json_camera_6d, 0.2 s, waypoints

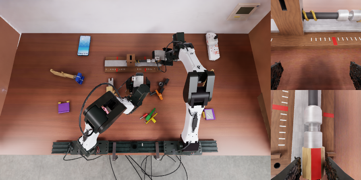R 148 -188 953, -49 4 87, -4 -100 2, 29. L 20 -68 932, 7 -72 69, 100 4 -6, 88. Camera 903, 0 -31 -95
{"right": {"position": [0.148, -0.188, 0.953], "rotation": [-0.868, 0.025, -0.496, -0.043, -0.999, 0.025], "gripper": 0.029}, "left": {"position": [0.020, -0.068, 0.932], "rotation": [-0.013, -0.696, -0.718, 0.997, 0.041, -0.058], "gripper": 0.088}}

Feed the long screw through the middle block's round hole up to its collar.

{"right": {"position": [0.151, -0.176, 0.952], "rotation": [-0.874, -0.019, -0.485, -0.002, -0.999, 0.044], "gripper": 0.000}, "left": {"position": [0.020, -0.068, 0.932], "rotation": [-0.013, -0.696, -0.718, 0.998, 0.041, -0.057], "gripper": 0.088}}
